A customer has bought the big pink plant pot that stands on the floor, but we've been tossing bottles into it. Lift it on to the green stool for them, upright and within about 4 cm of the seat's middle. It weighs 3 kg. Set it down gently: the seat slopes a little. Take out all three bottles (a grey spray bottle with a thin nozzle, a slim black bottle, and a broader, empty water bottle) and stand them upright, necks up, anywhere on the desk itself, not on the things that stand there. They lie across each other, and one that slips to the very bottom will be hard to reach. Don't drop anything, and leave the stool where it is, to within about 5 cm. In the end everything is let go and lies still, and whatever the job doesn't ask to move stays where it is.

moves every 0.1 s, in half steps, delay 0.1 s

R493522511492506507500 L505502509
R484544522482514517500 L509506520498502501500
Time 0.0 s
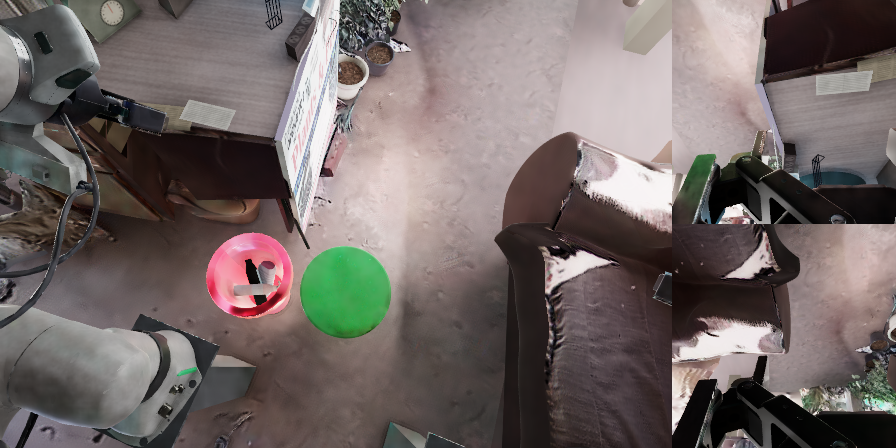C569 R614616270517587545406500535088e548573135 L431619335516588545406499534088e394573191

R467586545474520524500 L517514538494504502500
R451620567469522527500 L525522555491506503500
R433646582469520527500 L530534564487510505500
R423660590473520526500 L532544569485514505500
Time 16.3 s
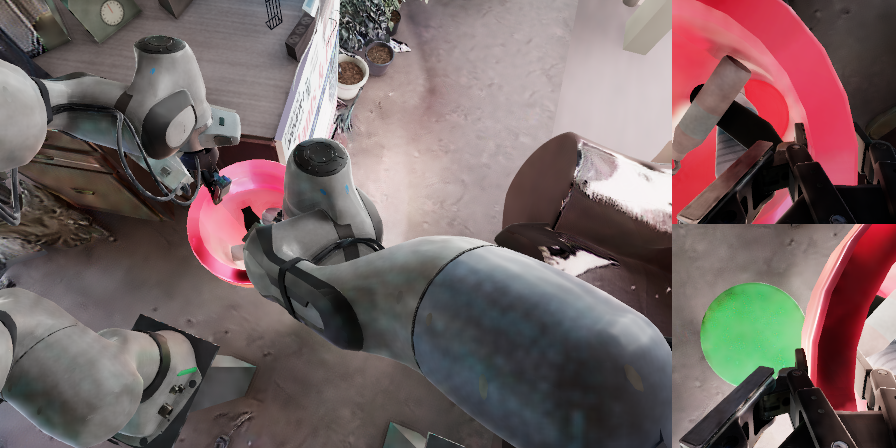C569 R486688302484598492419492558036e551557225 L436688333494597476420509560036e413548259

R531420485 L516426499
R549416481 L533422493
R566420477 L551424489
R585436471 L570436482
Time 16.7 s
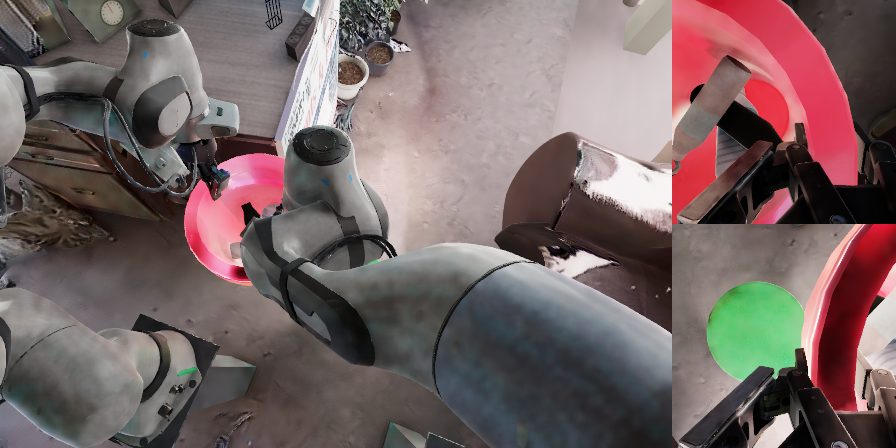C569 R489679301485599493419492559036e553554219 L438679333495597476421510560036e411548255

R600450466 L583450478
R610464462 L592466473
R614474461 L596478471
R614484461 L595490469
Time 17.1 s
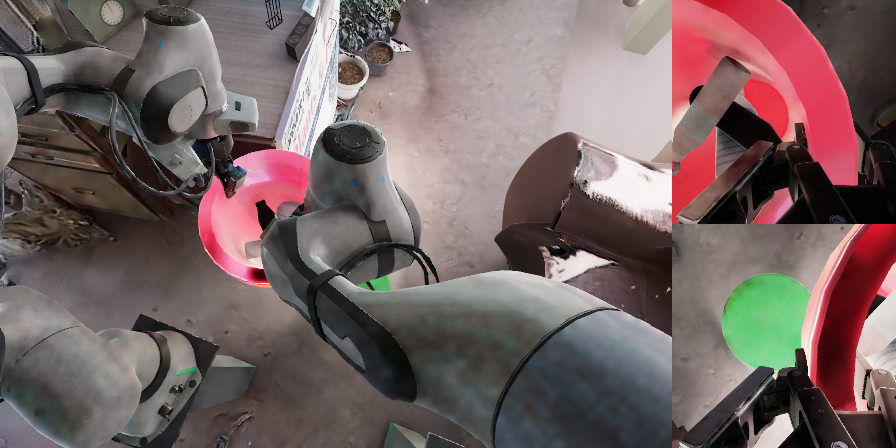C569 R501674298486599494419492559036e558551210 L450673330494597478421509561036e411548251

R612490462 L596494471
R610498462 L594504472496504499490
R610506464 L595512476496504499490
R611516466 L596522478494504500490
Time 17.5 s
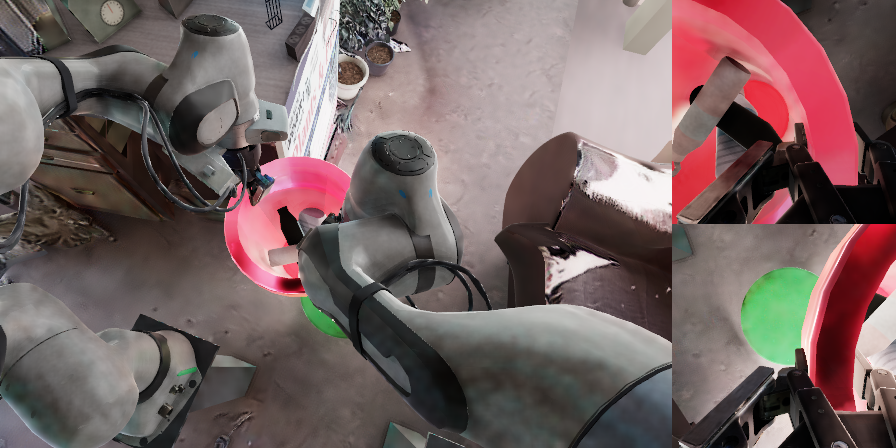C569 R513674294486599493419493558036e562549204 L463673325494597478421508560036e413548252

R609522467 L594530478496504499490
R606532470 L591538482496504499490
R602540471 L586546481
R591546475 L577552484
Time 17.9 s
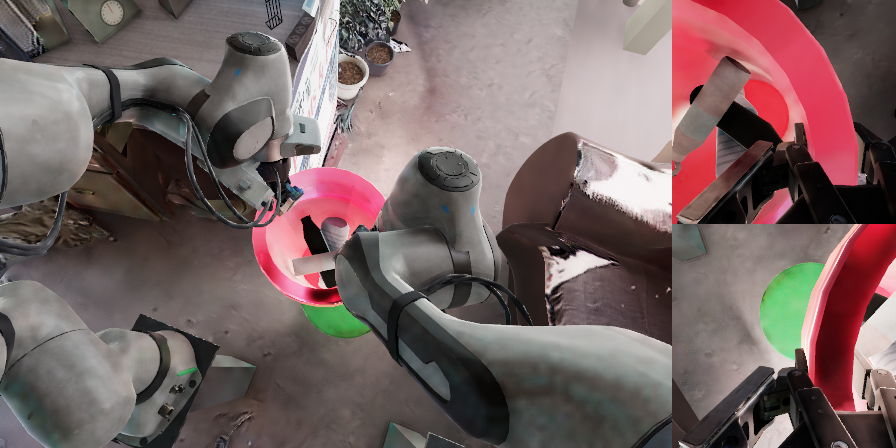C569 R526679290486599492419494559036e564548201 L476677322493597478421508561036e419548256

R583552476 L566558484
R568552481 L550558487494502500490
R554552486 L537560490
R540550493 L521556495
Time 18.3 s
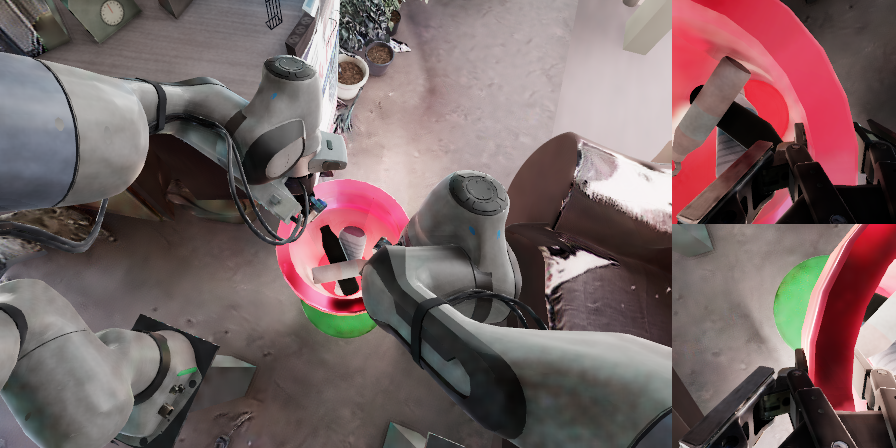C569 R535686287487599492420494560036e565548201 L485685319493597478422508562036e425550261

R532550500 L512556498
R524548502 L504552501
R522544503 L503550501
R522542503 L501548502
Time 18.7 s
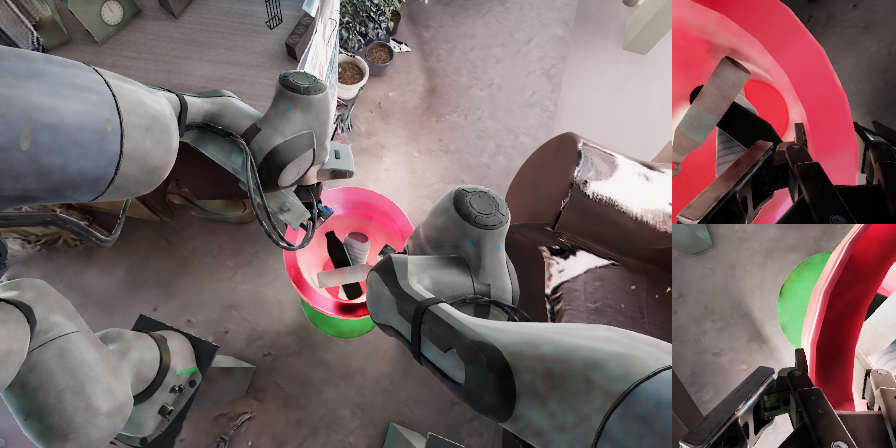C569 R536692287486599493420493560036e564549205 L486691319492597478422508562036e430551265

R522542501 L500546500
R519542500 L500546500
R519542500 L499548498
R521540493501498504490 L503542490499500498490
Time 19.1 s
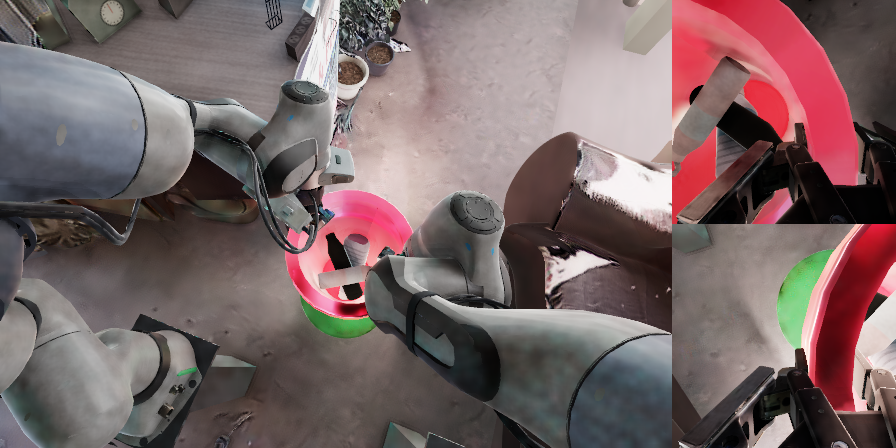C569 R536696287486599493420493559036e563550209 L487695319492597478422508562036e432552267

R525538485504498505490 L505536484
R528536476506498506490 L508528474504500501490
R531532468511498507490 L512520466505498502490
R528524471508498506490 L508514468
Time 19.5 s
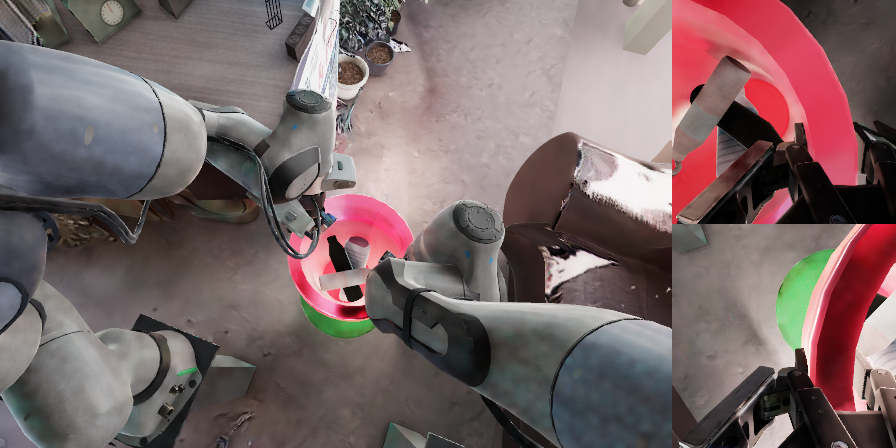C569 R538701285484599495420490559036e563551212 L488699318492597479422507562036e434553269

R527520474510498503490 L506510468505498502490
R524516477510500503490 L504506473507500502490
R524514477510500503490 L504502475507500502490
R523512480510500503490 L502502476507500502490
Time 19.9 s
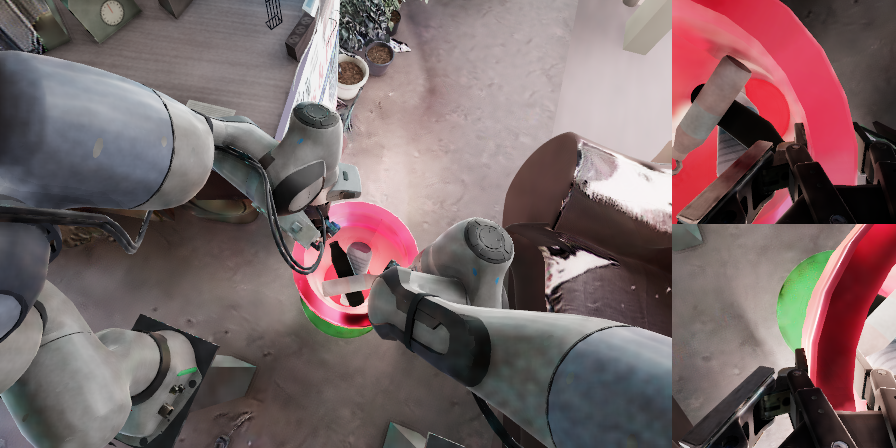C569 R539704283482598497420487559036e563551212 L490700315491598481422505562036e435553268

R521510480509500501490 L500500475507498502490
R521510480509500501490 L500500475507498502490
R520512478509500501490 L499500473507498502490
R519508481509498501490 L496498476507498502490
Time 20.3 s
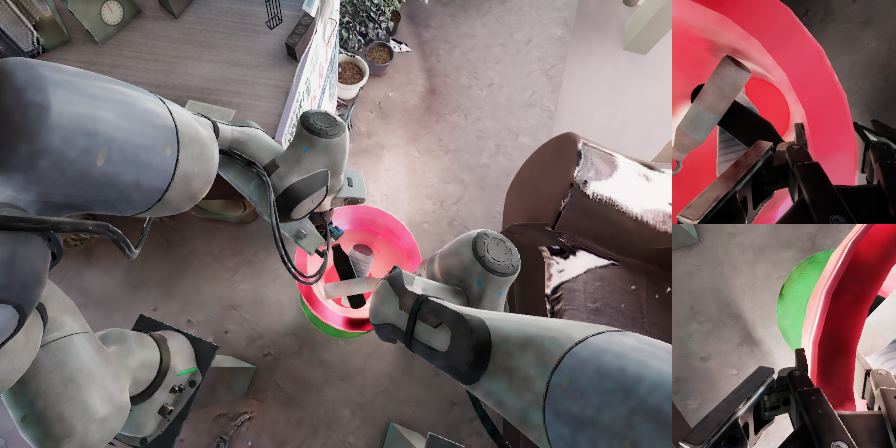C569 R541705281481598499420485559036e562551212 L491701313489598483422503563036e436553267

R516506486508498499490 L495498479506498500490
R514502491508498499490 L492496484
R513502494506498500490 L489496487
R511500494506498500490 L490496489
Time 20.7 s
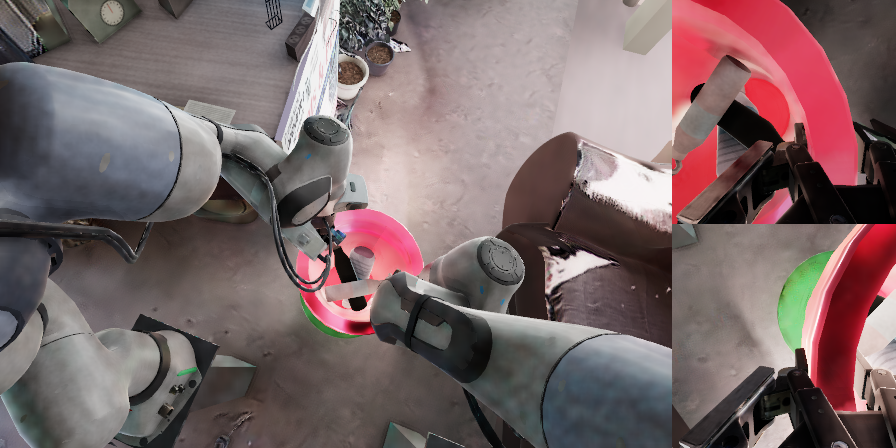C569 R541706280480598499420484558036e562551212 L492701312489598483422502562036e436553267

R513500494506500498490 L490496489
R513500494506500498490 L490496489
R513500494506500498490 L490496489
R511500494 L490494489
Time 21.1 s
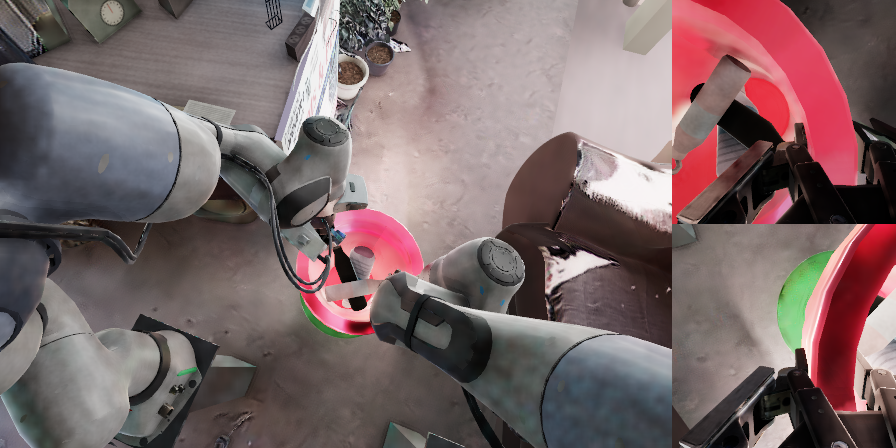C569 R541706280480598500420484558036e562551212 L491701312490598484422502562036e436553267

R513500494 L490496489
R513500494 L492496488
R513500494 L492496488
R513500494 L492496488
R513500494 L492496488
R513500494 L492496488
R513500494 L492496490
R513500494 L492496490
R513500494 L492496490
R513500494 L492496490
R512496492504500499514 L492494490503500501514
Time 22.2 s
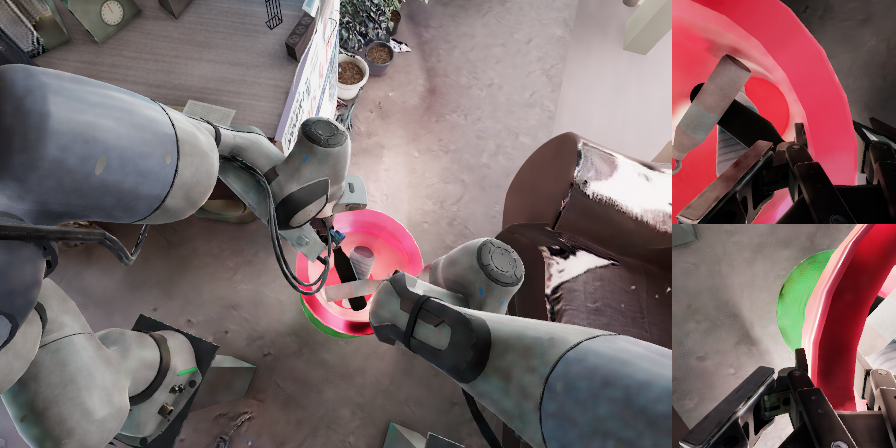C569 R541706280480598500420484558036e562551212 L491701312490598484422502562036e435553266

R511492490504500499510 L494492489503500501510
R513490487504500499535 L495490491503500501535
R512488485504500499532 L496490489501498502531
R509498478502498499533 L494508483498496501533
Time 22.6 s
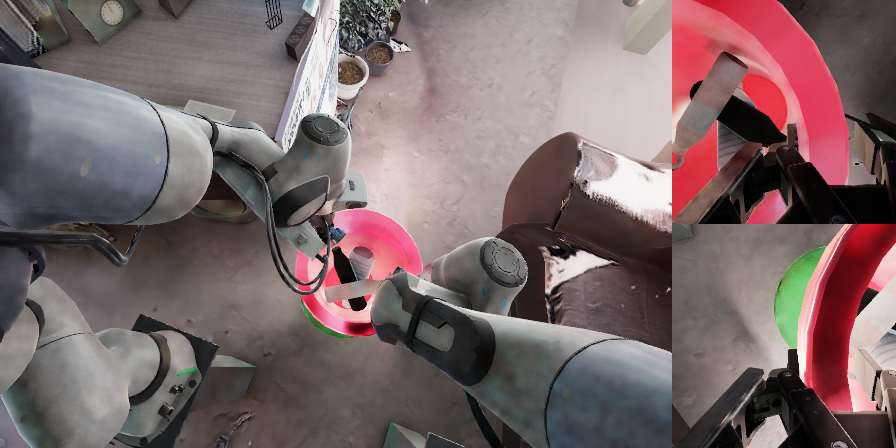C569 R542703281480598503421482558058e563550210 L491696314490599487423501564058e433552265

R505508473499498498522 L494528477497496503522
R504516473497498499510 L494544477495496504510
R502518476 L493548475495496504500
R503520478 L499546479495496504500
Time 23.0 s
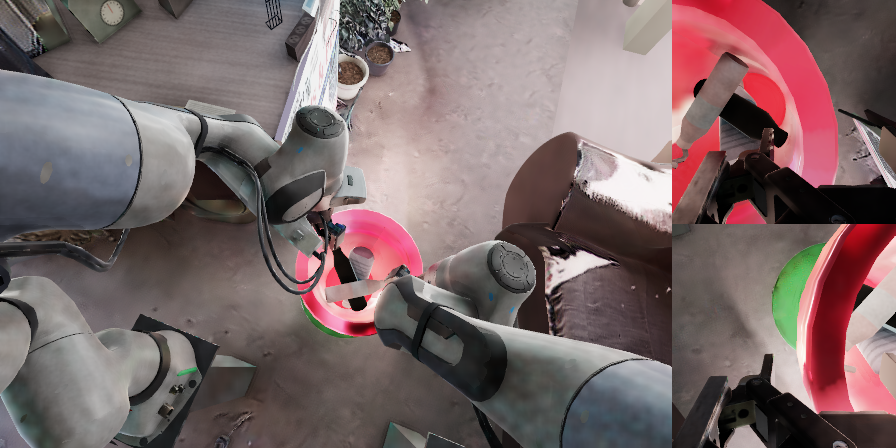C569 R542702280480598504420481558080e563549207 L490695313490599486423501563080e431551263

R500518483 L506538487
R499514490 L512528492
R496510495 L515514495
R494508500 L516502497
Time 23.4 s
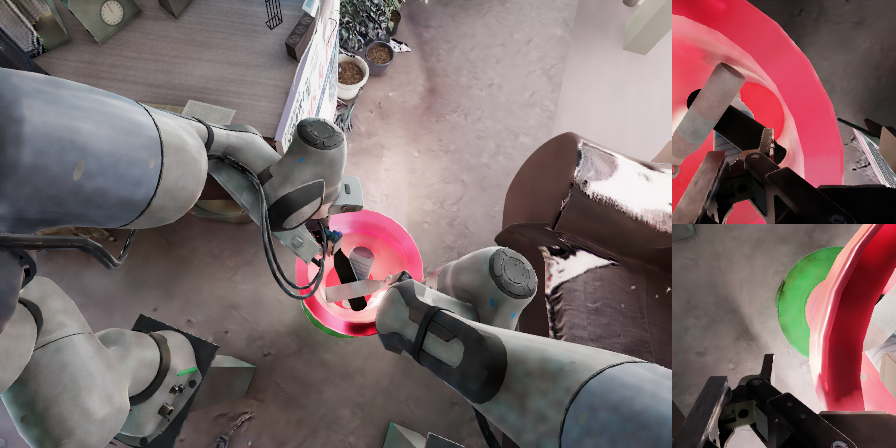C569 R543703278480598503420482558080e563549207 L489700311488598485422500563080e433552265

R494506502 L513494500
R494506502 L509490501
R497506503 L504492499
R499506503 L499494498
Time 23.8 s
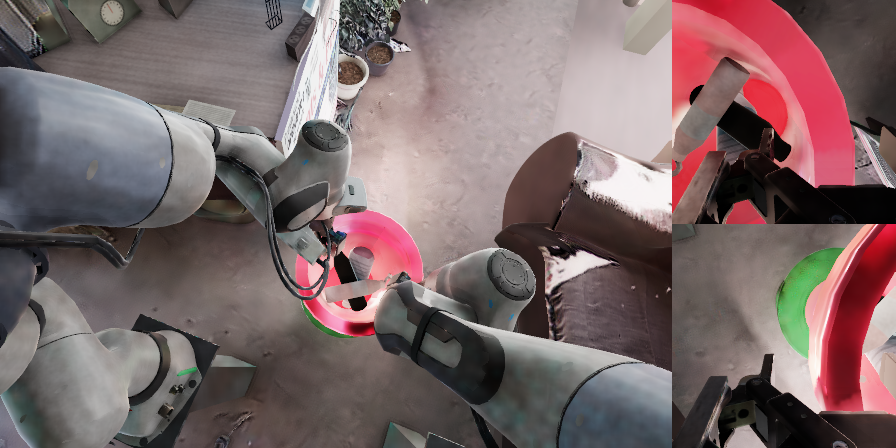C569 R543704278480598503420482557080e563549207 L491700311489598486422500562080e434553266

R499506503 L497496497
R498502505 L496496495
R498500505 L497496497
R498498505 L497496499
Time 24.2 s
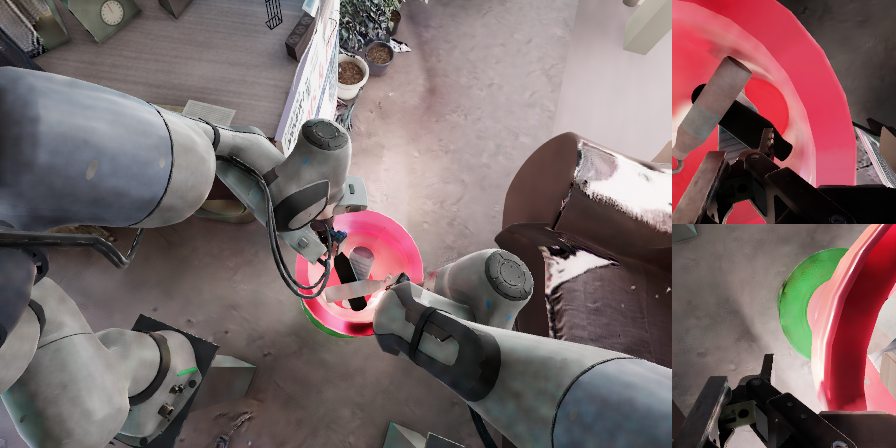C569 R543704278481598502420483558080e563550208 L491700311489598485421501562080e434553266

R498498505 L497496499
hold
hold
hold
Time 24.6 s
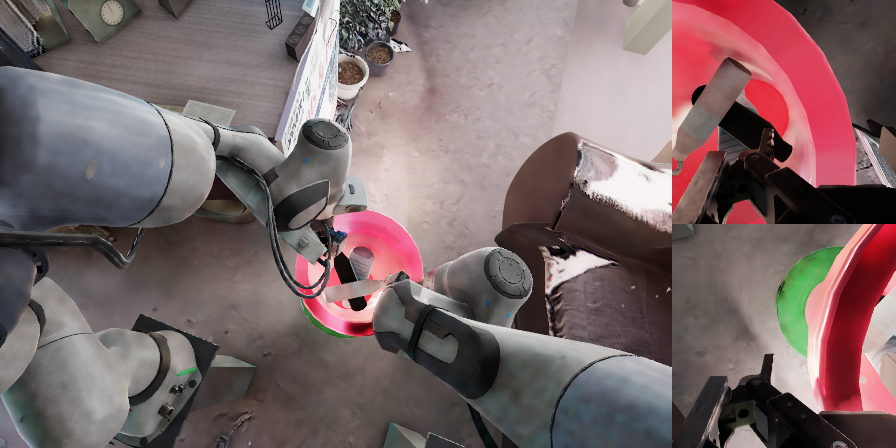C569 R542704278480598503420482557080e563550209 L491700311489598485421501562080e434553265

hold
hold
hold
hold
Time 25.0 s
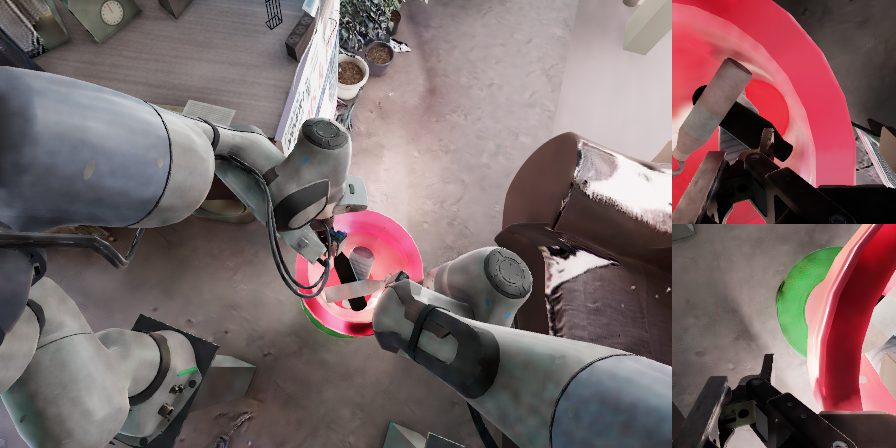C569 R542704278480598503420482557080e563550209 L491699311489598485422501562080e434552265

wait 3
R501474496498500501505 L499476496500500500505
R502448493498500501505 L500448494500500500505
R506422494500500500508 L504424492502504499508
R513400495 L510408492506510498500
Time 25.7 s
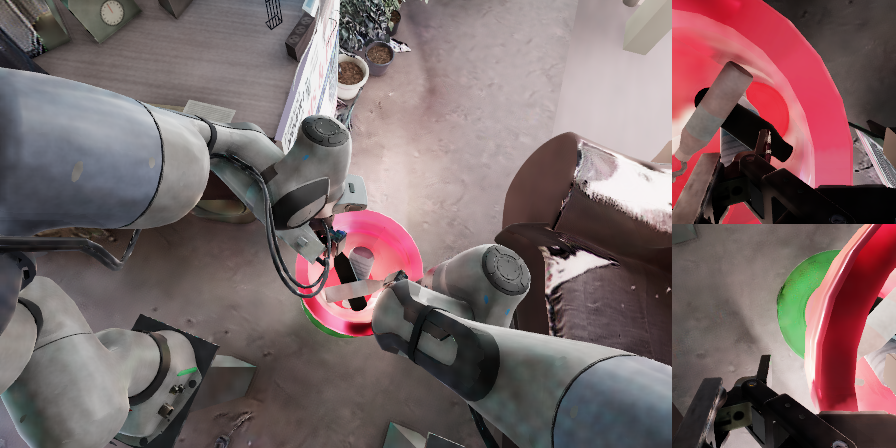C569 R541702278480598501420484558085e564549205 L491695310489598484422501562085e431551262

R524376502505498502500 L537406483509530497500
R535364509508496506500 L557412476516548497500
R545342514515488512500 L591414463520570497500
R553328518521482518500 L614414457526584495500
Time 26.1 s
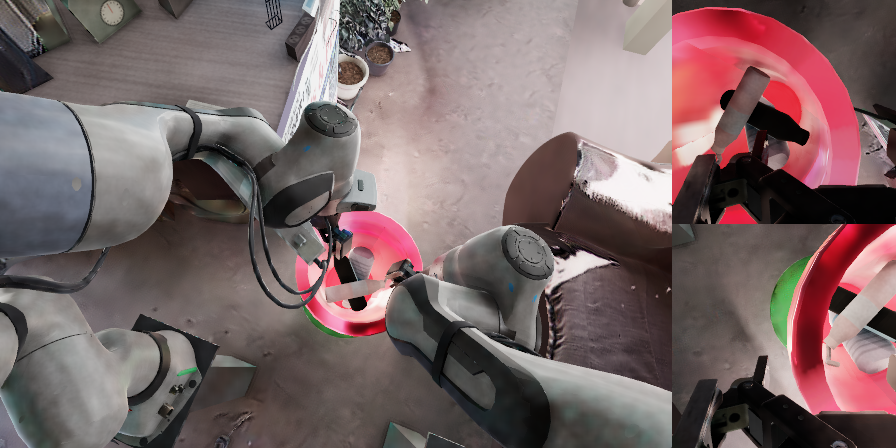C569 R542686281476597502420479556088e568548190 L498681306490599490435501576088e425549255

R559316512526472525500 L622424456526586495500
R561312505529468530500 L620436463525584493500
R563314491528466533500 L590466480520568495500
R561316481529466535500 L564492497516552497500
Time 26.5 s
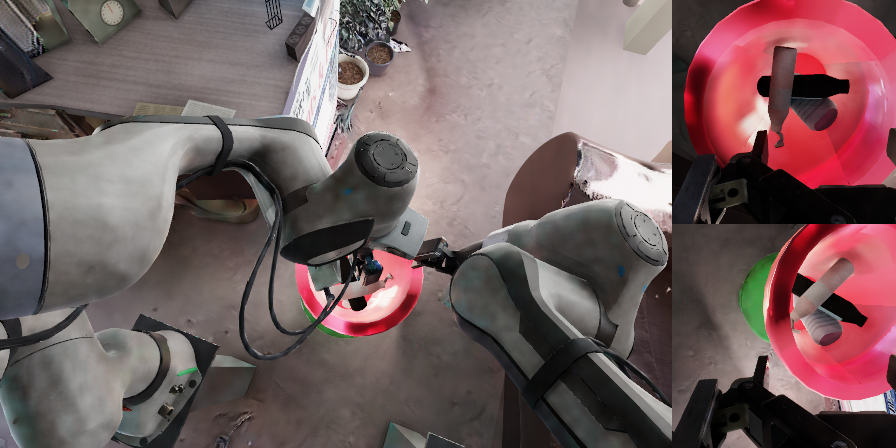C569 R549661285461591509418461542088e574550172 L515671296494600503472495596088e423548250

R560326471527466535500 L536506513512532498500
R560336465524468534500 L522512522510518499500
R553368465518474528500 L516514522509510501500
R548394467513478521500 L515514520509506501500
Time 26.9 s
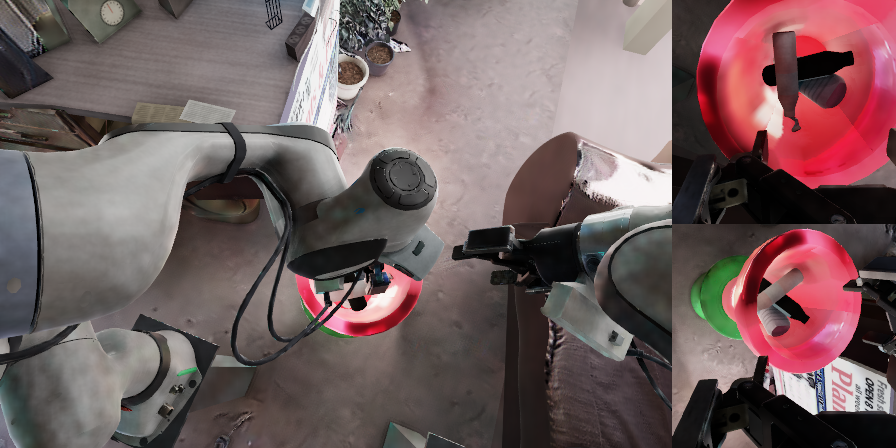C569 R557636283442581512423441524088e579554160 L518670295496600506483494598088e424548250

R531438474510486511500 L513514519507504502500
R519468481506490504500 L515514518507504502500
R509488484504494499500 L513514514
R505494484 L512510511
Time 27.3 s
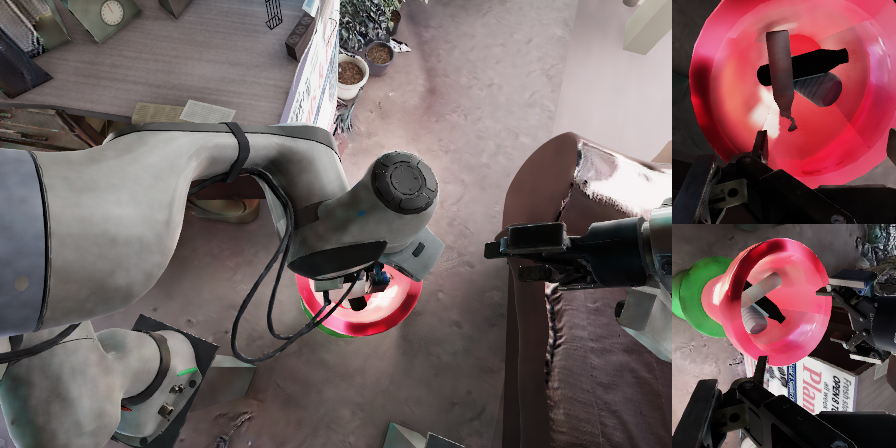C569 R560629282437577512425436518088e581556157 L518671296496600508486491599088e425548250

R505494484 L511504507
R505494484 L508498506
R506494485 L503494503
R506496487 L500494500
